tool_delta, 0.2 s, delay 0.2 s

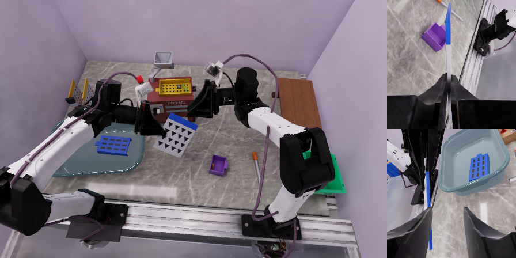R -6 603 419, -100 2 -8, -6 48 87, 39. L -96 623 349, 95 32 4, 24 -63 -74, 4. Camera 849, 1 87 50, 100 -1 0

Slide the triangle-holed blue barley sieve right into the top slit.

R500500500500500500501 L488497500485498528496
